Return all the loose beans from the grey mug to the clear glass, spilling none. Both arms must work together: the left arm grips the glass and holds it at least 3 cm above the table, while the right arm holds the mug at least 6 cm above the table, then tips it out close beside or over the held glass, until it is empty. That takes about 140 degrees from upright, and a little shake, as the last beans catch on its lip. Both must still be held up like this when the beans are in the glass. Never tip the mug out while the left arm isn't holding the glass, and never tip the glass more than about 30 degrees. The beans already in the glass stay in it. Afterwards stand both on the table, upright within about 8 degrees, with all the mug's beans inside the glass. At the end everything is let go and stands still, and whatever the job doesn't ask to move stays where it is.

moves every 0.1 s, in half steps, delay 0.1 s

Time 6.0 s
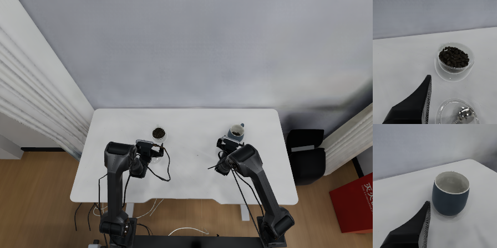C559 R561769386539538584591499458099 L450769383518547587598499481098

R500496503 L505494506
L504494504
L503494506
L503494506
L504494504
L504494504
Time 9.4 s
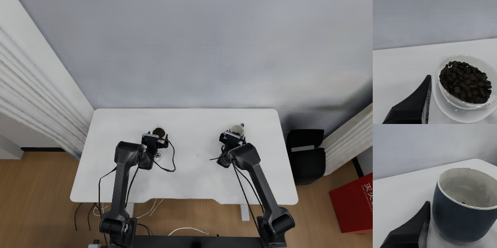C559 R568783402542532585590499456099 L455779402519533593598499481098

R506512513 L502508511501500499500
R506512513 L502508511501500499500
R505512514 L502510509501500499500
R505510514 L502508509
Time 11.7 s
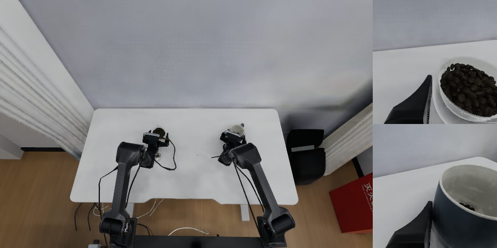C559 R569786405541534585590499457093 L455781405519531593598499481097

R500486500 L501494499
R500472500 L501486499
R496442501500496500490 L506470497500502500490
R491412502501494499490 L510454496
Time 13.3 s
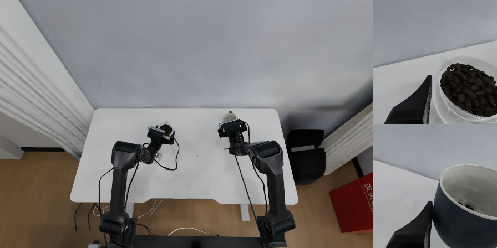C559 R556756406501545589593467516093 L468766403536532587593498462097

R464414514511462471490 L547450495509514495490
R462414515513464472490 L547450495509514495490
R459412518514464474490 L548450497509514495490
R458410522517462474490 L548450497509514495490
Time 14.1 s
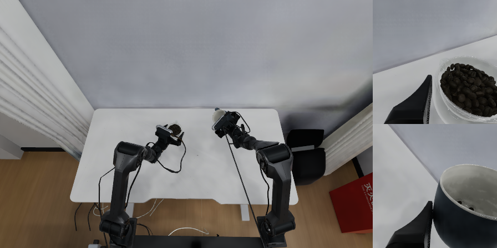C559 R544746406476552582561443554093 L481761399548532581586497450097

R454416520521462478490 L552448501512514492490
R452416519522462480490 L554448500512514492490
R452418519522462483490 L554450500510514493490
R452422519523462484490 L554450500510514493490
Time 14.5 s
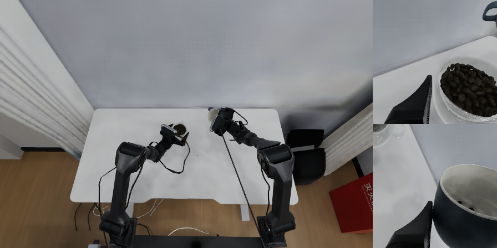C559 R537743408465554577537433564093 L488759398554531578583496444097

R451424517522462486490 L554452500510512493490
R450430516522464486490 L554452500509512492490
R460442512516476494490 L540456502509508492490
R463452509513482496490 L535458503509506492490
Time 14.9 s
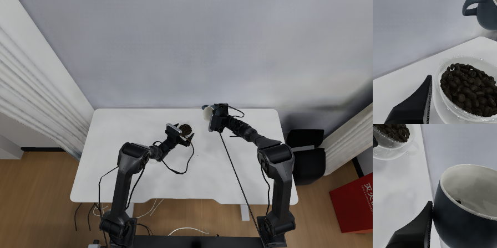C559 R531737410456554572514425564093 L496758397559531575579495439097

R464458508511486501490 L532460503510506493490
R464456508510486502490 L532462503510506493490
R463454507510488502490 L530464503510504493490
R466454504510490505490 L524466503507504493490
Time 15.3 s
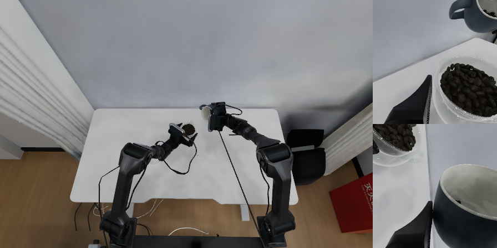C559 R529737411454554570506423564093 L500756397562529573577496437097

R466456504508492506490 L524470503507502493490
R467456505507496507490 L522470504507500493490
R466456507507496507490 L525470504507500493490
R470456506508496509490 L521470505507500493490
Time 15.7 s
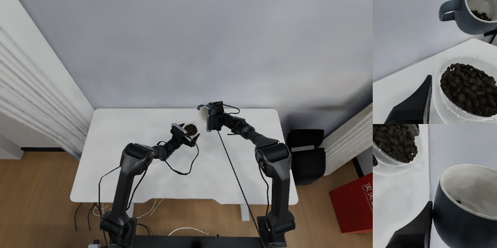C559 R526737411452555569502422563093 L503756396563529572576495435097

R477458505508498509490 L512470508507500496490
R483458505507498507490 L508470509507500496490
R483458505508500509490 L505472509509500495490
R483458505507500510490 L505468509509500495490
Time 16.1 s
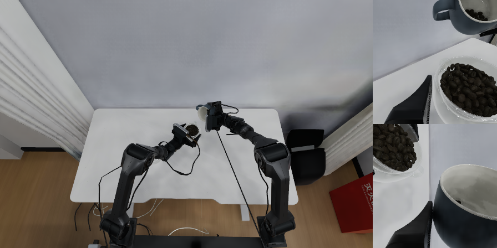C559 R525737411452555569501422563093 L504756395563530572576495435097

R483458505505500509490 L505468509509500495490
R484458503505500509490 L505468509509500495490
R484458503505500509490 L505468509509500495490
R483458505508498509490 L505468509510500493490
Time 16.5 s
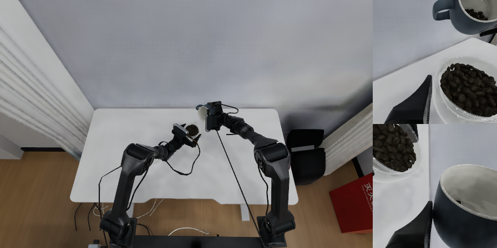C559 R525737411452555569501422563093 L504756395563530572576495435097

R483458505508498509490 L505470509509500495490
R483456505508498509490 L504472507507500493490
R483456505507500510490 L503476506506500495490
R483456505507500510490 L503478506506498495490
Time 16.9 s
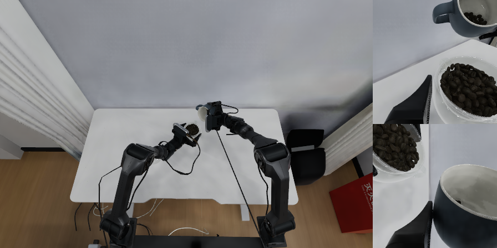C559 R525737411452555569500422562093 L505755396563528572576495435097

R483456505507500510490 L503478506507500496490
R483456505507500510490 L504478504506500497490
R484456503507500510490 L504478504504500496490
R484456503507500510490 L504478504504500496490
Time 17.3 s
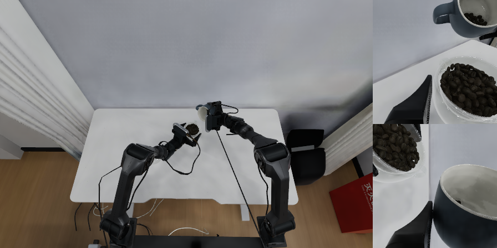C559 R525737411452554569501422562093 L505755396563528572576495435097

R484460503505498509490 L504478504504500496490
R487462504507498507490 L504478504506500497490
R487462504507498507490 L504478504506500497490
R489464502505498506490 L503482503
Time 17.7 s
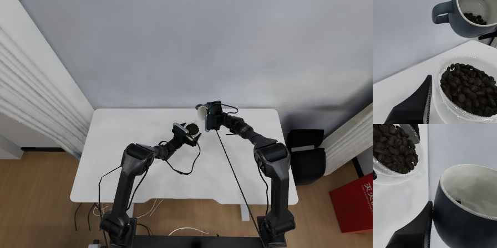C559 R524736411452554569502422562093 L505755396563528572576495435097

R487464501504498507490 L503484503
R489464502505498509490 L503486503
R489462502507498507490 L503486503
R487462504508498506490 L503486503
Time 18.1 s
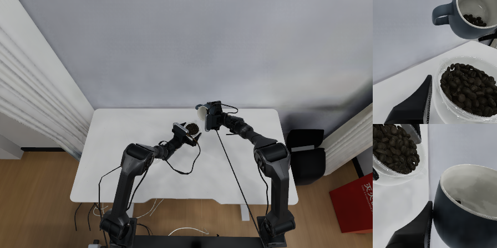C559 R524737411452554569502422563093 L505754396563528572576495435097

R487462504507498507490 L503486503
R489464502507498507490 L503486503
R489464502504498507490 L501488501
R487464501505498506490 L501490501
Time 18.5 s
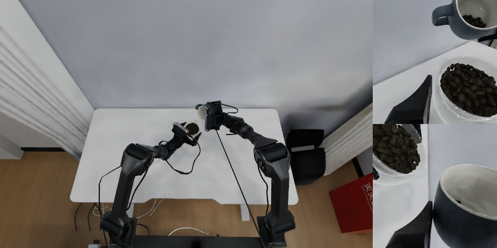C559 R524736411452554569502422562093 L505754396563527572576495435097

R487464501505498509490 L501494501
R489464502507498507490 L500496500
R489464502507498507490
R489464502507498507490
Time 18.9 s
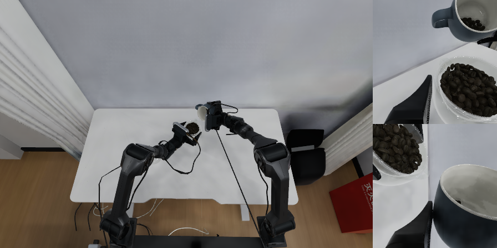C559 R524736411452554569502422562093 L505753397564526573576495435097

R489464502505498506490
R487466501504498507490
R487466501504500507490
R489464502507498507490
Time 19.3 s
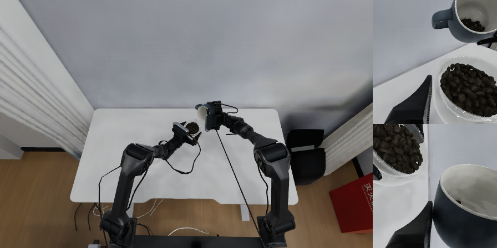C559 R524736411452554569502422563093 L505753397564526573576495435097

R489464502507498507490
R489464502505498506490
R489464502505498506490
R489466502505500509490
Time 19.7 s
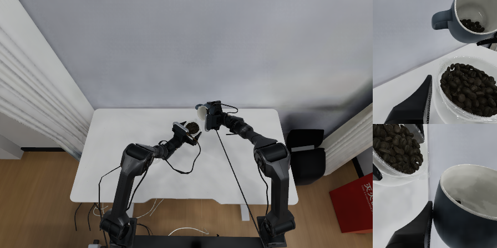C559 R524736411452554569502422563093 L505752397564526573576496435097

R489464502507498507490
R489464502505498506490
R489466502505498506490
R489466502505498506490
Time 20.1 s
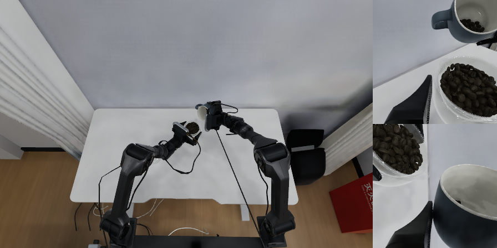C559 R524736411452554569502422562093 L505752397564526573576496435097

R489464502507498507490
R489464502507498507490
R484464503510494505490
R480466505511490503490
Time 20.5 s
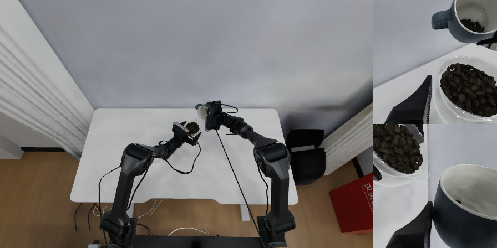C559 R524736411452554569501422562093 L505752397564526573576496435097

R471466507518480500490
R461466511524472497490
R454468509531464493490
R453468508534460493490
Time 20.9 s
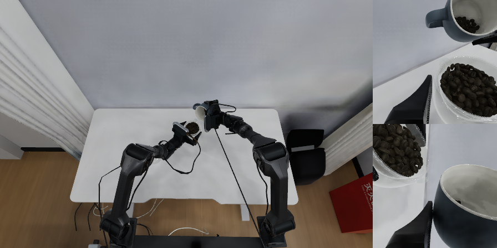C559 R521736412446551567492417556093 L505752397564526573576496435097

R452468503536460492490
R452466503536460495490
R455464501538462495490
R456462499538462495490
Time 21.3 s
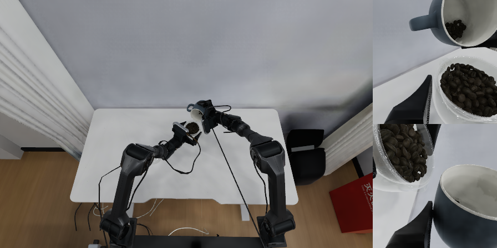C559 R514736413435544562476411538093 L505752397564526573576496435097

R461462495541464495490
R462460494543464496490
R467460490544466498490
R472458490543468499490
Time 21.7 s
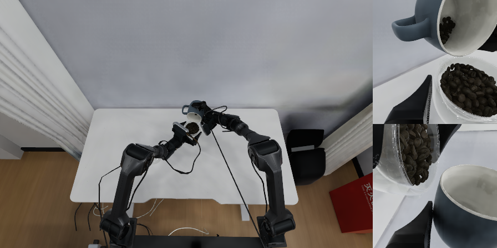C559 R508736412425537555464408514093 L505752397564526573576496435097

R475456487544470501490
R479452489545470502490
R481452488548472502490
R482452486549474504490
